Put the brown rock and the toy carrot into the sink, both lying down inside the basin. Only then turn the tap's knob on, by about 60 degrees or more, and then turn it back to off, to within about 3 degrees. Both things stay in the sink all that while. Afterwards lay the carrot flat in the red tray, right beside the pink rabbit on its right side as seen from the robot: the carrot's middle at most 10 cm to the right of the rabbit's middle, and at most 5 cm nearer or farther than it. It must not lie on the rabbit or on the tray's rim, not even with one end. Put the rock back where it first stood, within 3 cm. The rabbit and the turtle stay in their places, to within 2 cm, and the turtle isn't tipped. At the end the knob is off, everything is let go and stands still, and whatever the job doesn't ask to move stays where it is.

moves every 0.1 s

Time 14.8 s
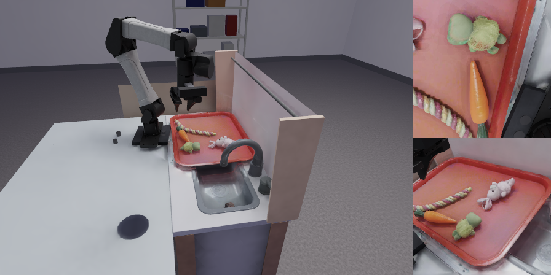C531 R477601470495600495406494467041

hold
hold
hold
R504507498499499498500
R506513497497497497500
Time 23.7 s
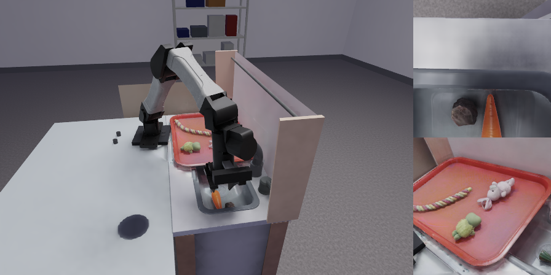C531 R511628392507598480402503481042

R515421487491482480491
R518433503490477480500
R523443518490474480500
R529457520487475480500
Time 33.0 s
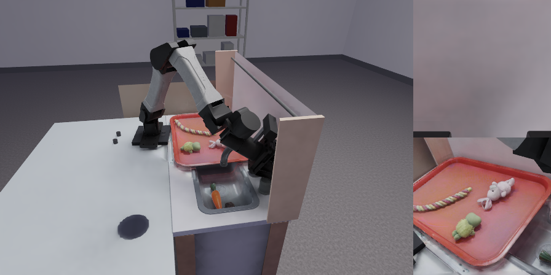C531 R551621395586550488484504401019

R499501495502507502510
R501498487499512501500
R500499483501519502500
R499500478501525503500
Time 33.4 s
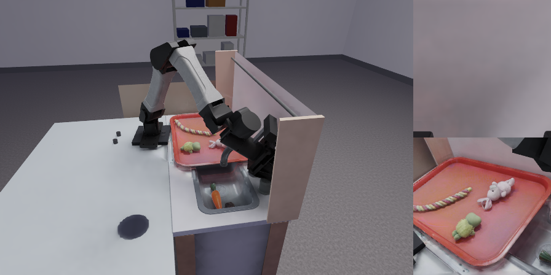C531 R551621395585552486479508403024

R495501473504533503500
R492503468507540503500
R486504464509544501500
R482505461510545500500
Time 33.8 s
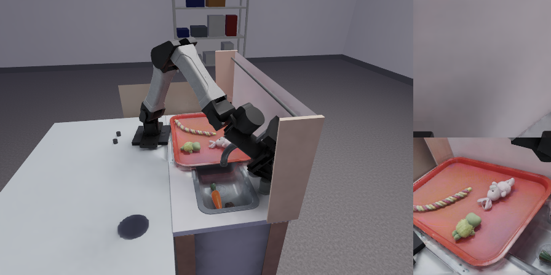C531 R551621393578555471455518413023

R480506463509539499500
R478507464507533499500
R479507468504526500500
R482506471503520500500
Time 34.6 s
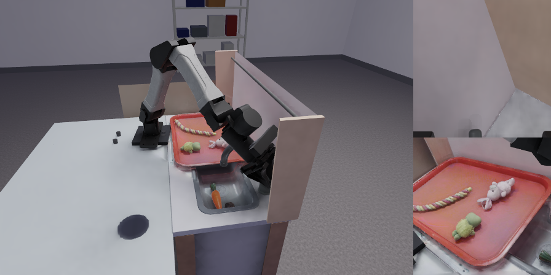C531 R547622389570559460434530431023

R490503477495510502525
R491503477494510502525
R494501480494508501513
R501499486495505500500
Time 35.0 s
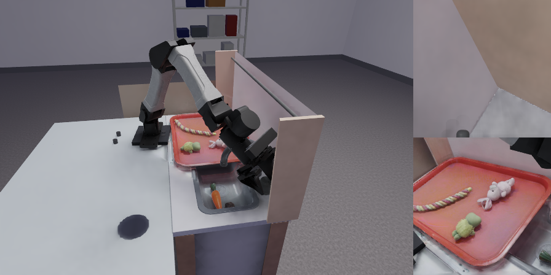C531 R544623386566561455430528435049

R502499489495504499500
R502499490495503499500
R503499492496502499500
R503498495
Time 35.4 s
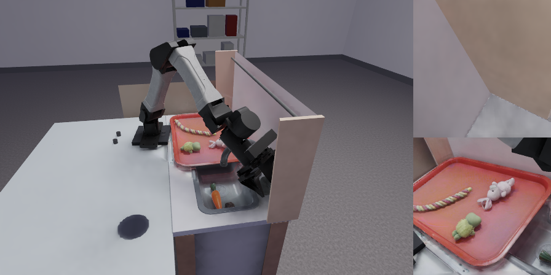C531 R544624384564559451427527437047

R502497498
R502498499
R501498500
R501498500
R501498500
R501498500
R501498500
R501498500
R501498501
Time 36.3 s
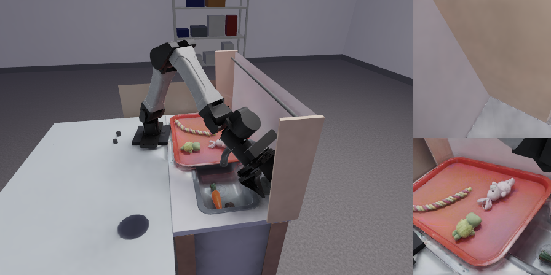C531 R544624383564559451427526437047

R501498501
R501498501
R501498501
R501498501
R499484497499499499500
R498470494498499497500
R494460495500499498500
R489449495501500499500
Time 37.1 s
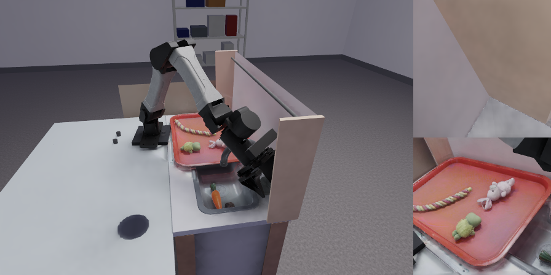C531 R543622383564559451428526436047

R480445499505505502500
R474445504509508505500
R470455517515511509500
R467467528521513513500
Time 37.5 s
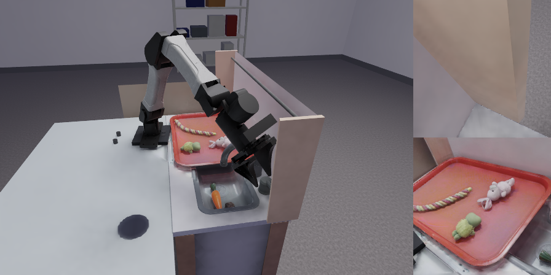C531 R537610381557565450422524442047

R462485538527516517500
R457497543531518520500
R457499547530520521500
R459500548529521521500
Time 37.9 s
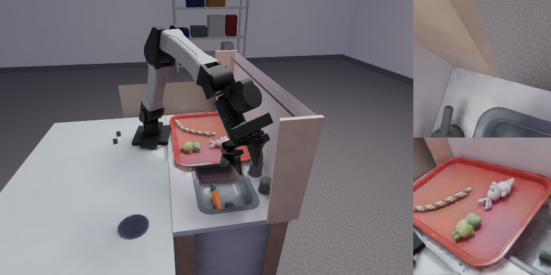C531 R527608388537583459410520460047

R466504542524517518500
R472509536521514515500
R482508529516510510500
R491502521511507506500
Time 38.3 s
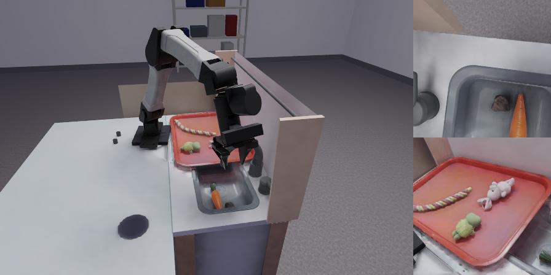C531 R519611395520593470404512473047

R498495514506505502500
R502492509504504500500
R504491508503503499500
R504491508503503498500
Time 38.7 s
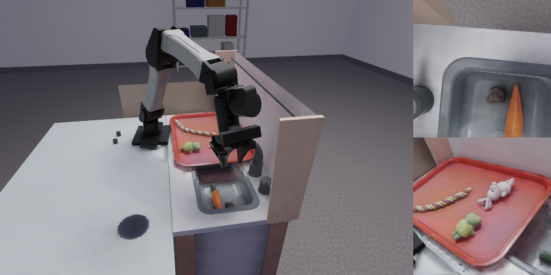C531 R518610396517594472404511476047

R504494507502502499500
R502496506
R502497504
R501497501
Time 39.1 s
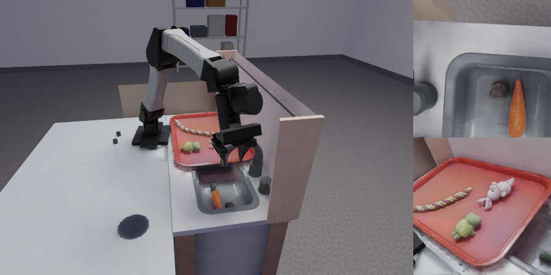C531 R518609398517595473403511477047

R501498500
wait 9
R493504492500501501495
R485509485501502503495
R480525482503503507500
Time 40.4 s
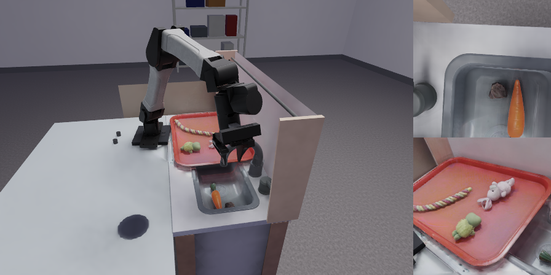C531 R518609397517595473403511479040

R475541479506503511500
R471565487508502516500
R468579494508501519500
R473574501505499516500
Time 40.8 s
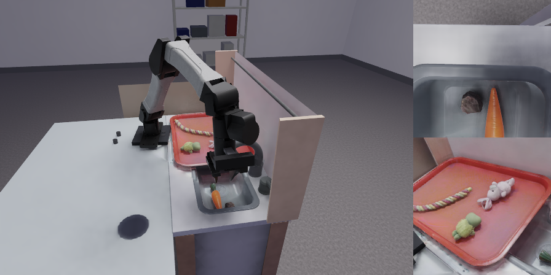C531 R511625393504598480402501483041

R478567503503498513500
R490553502500498508500
R501544501497497504500
R503537500497498502500
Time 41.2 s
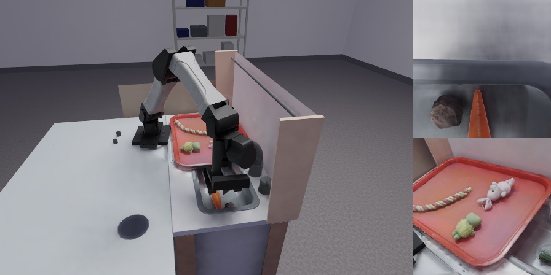C531 R508637395497598483402494482041

R502534500498498502500
R501527499
R498522498
R496518499
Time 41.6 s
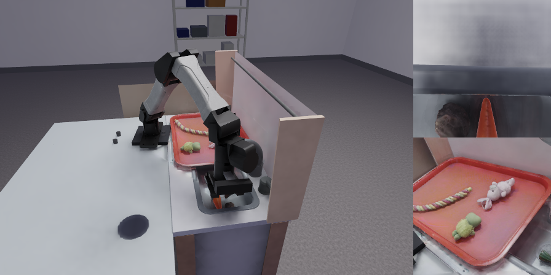C531 R509641395497598482402494481041

R496516499
R497515499
R497515499
R496513500
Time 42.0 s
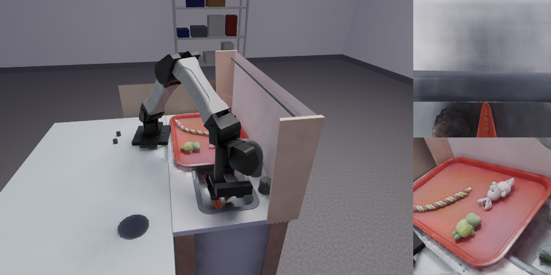C531 R509643394497598481402493481041

R497509501
R497505502
R498502502
R499501502500499500460
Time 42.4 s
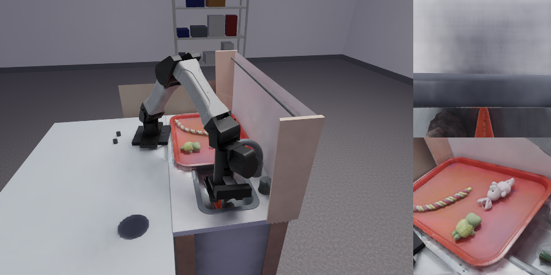C531 R508645394496598481402492481034

R499500502500500500460
R500499501500500500473
R501498500500500499487
R501498500500500499487
R501498500500500499487
R501498500
R501498500
R501498500
hold
R501498500
R501498500
R501498500
R501498500
R500498500
R500498500
R500498499
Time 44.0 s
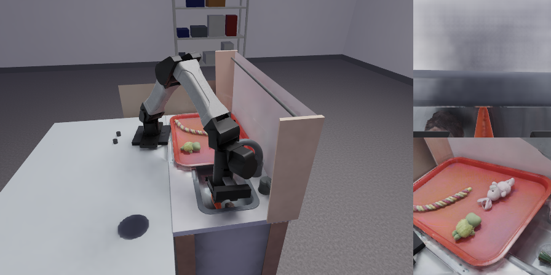C531 R508646394495598481402492481013

R500497499
R500497499
R503479496497500498490
R506462492496500497490
R505447493497498496490
R502438495500497496490
R497434493503489496490
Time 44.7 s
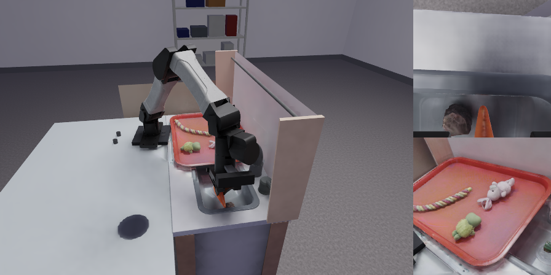C531 R511633392501597477402495478013

R492435494507482498490
R487433499508474498490
R486432506508468497490
R487444531509462498490
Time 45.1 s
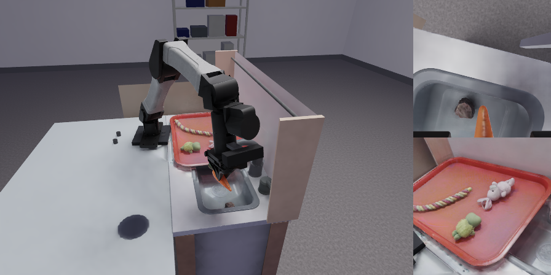C531 R510614387511597480410502456013

R489452550510459499490
R489453563506457497490
R492454569502455494490
R493465570500456492490
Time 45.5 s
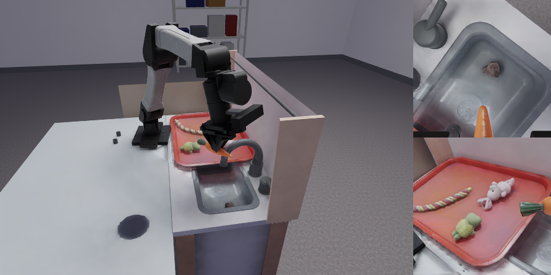C531 R507599403523597488435507424013

R495475563498458491490
R498493555497462492490
R504506547496464492490
R514522542495464491490
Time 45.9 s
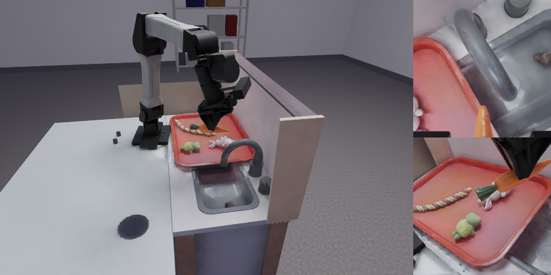C531 R505596423533594498469509405013

R523530538493463489490
R530540533492465488490
R534545528491467487490
R532547516492475489490
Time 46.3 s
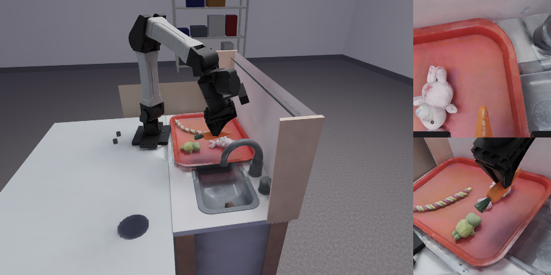C531 R508611437537593509505508400013

R528545507494482491490
R524535497495489492490
R520531494497493494490
R513526493497498498490
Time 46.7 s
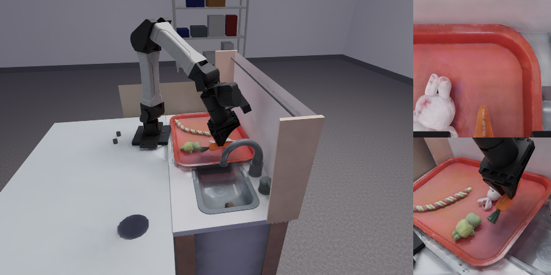C531 R513621438541591510517503401013

R507522492496501500490
R505518494497501501490
R503517494498502502490
R502514496499502503490
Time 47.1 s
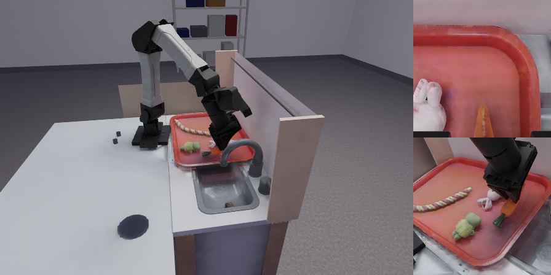C531 R514625437543590508517501401013

R500512497499501503490
R499510498499501503490
R498510499500501503490
R498510499500501503490
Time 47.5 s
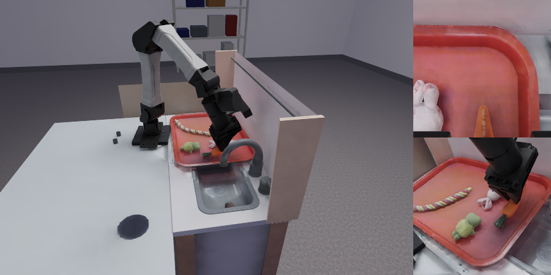C531 R514625437543590507517500401013

R499509499500501503490
R499508499500501503490
R499506500
R499503500500501502533
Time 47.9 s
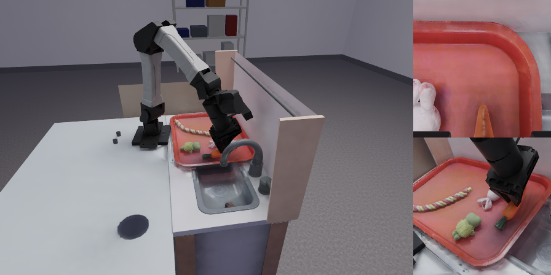C531 R514627437541591507517500401015

R499502499500501501533
R499501500501501501529
R500499500500501500508
hold
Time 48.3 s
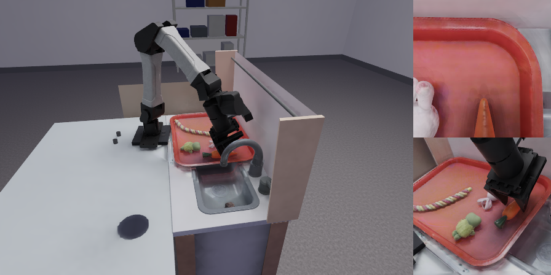C531 R514628437540591507517500401047

hold
hold
hold
hold
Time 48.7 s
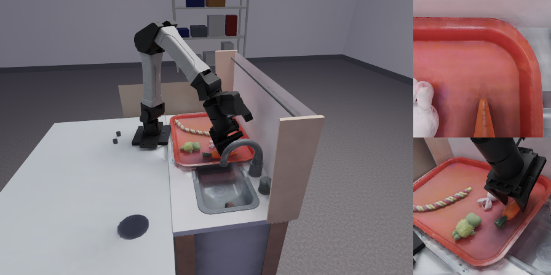C531 R514628437540591507516500401046

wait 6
R503483498499500498500
R505468496498500496500
R501454491498503497500
R496445487499505497500
R484450479502512502500
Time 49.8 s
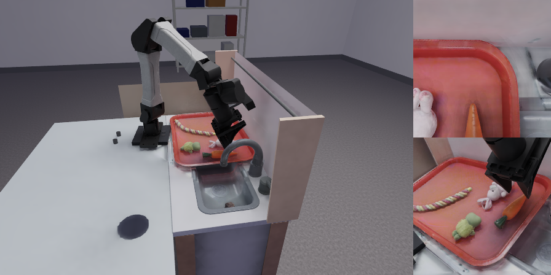C531 R516616433545589503514496401046

R470461475507518508500
R459472466510526511508
R455478461512531512508
R456493456513535513506
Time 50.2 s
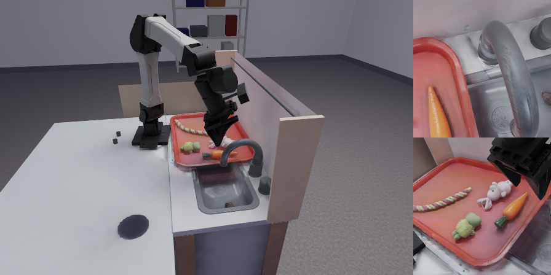C531 R508605419542590495487500401054

R460503453513536512500
R472511453512537510500
R483513452511537508500
R506513456507536505500
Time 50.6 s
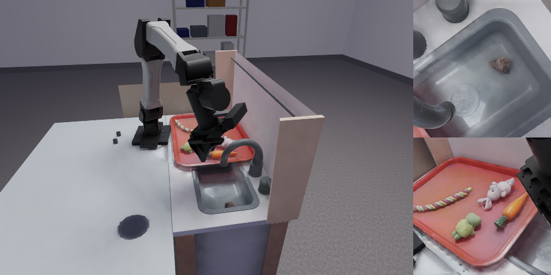C531 R501607401532594488451506413054

R523513460504534503500
R533514469503534502500
R539516475502535501500
R530519487503529502500
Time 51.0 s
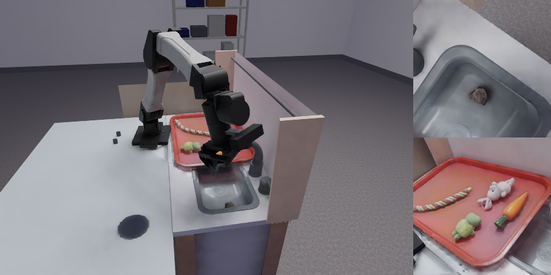C531 R511612391525595481426506433054

R519521495503523503500
R507515497503515503500
R503508495501510501500
R502503493500506500500
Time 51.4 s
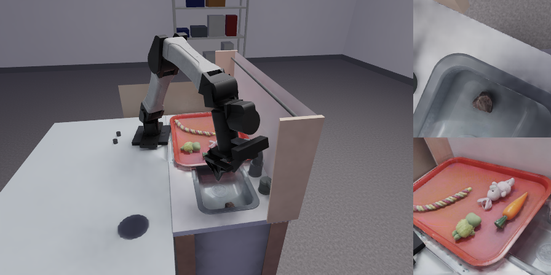C531 R514616392519596481417506445054

R502502494499503500500
R502502494
R502502494
R503501494
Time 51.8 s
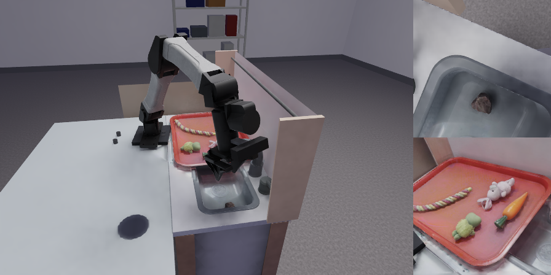C531 R514616391519596480416505446054

R502502496
R501502497
hold
hold
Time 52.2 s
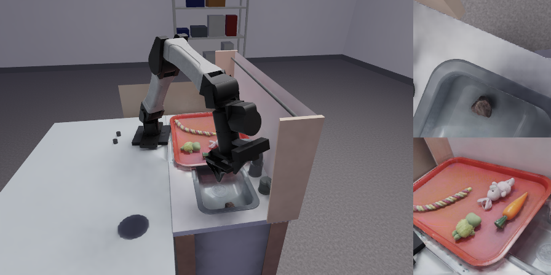C531 R514617390519596480416505446054

hold
hold
hold
R500496501498501499500
R500494502496502498500
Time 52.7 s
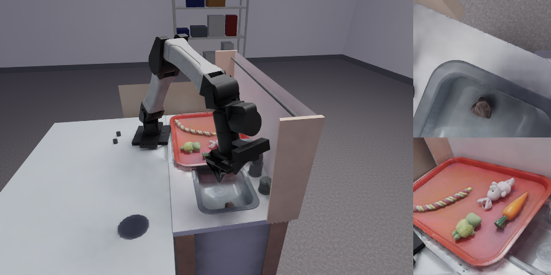C531 R515617390519596479416505447054

R502504500493506496500
R504514501491509495500
R507523500489512493500
R514526494485514491500
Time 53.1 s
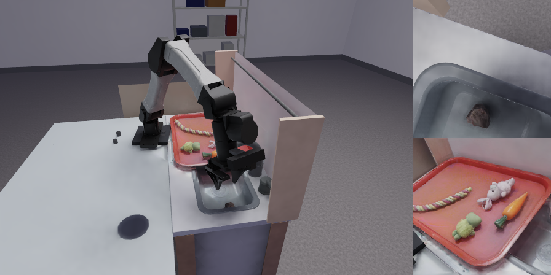C531 R514627391518595473411503454054

R514533493486513492500
R513539492488511493500
R511532492491508494500
R507531493494505495500
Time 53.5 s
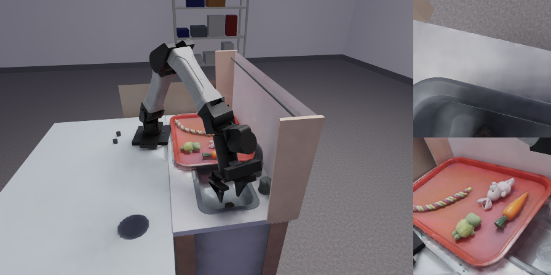C531 R517638389519590461407504462054

R503529498497503498500
R499526503
R500518503499501500500
R502510502499501499500
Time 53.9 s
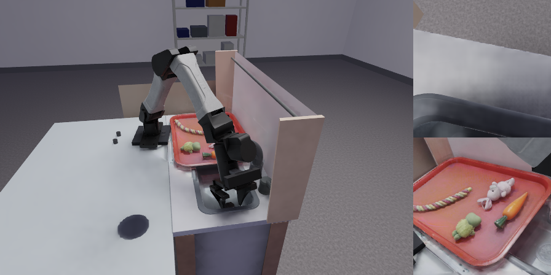C531 R519643386521588458407505464054

R501507504
R499507506
R497508508
R496508509
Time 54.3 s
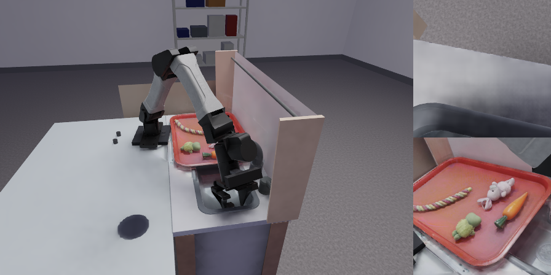C531 R520642385522587456407505465054

R496509510502499502500
R496509510502499502500
R496509510503499502500
R496507508502500502500
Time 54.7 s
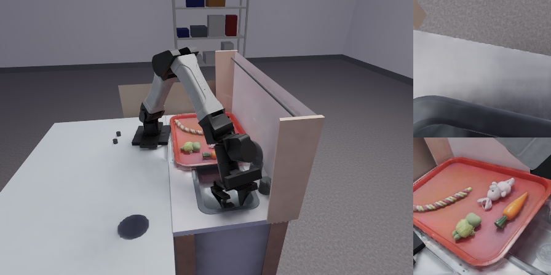C531 R520644386521588457407505464054

R497504504502500501460
R497502503501500501460
R498500502501500500460
R498500502501500500476
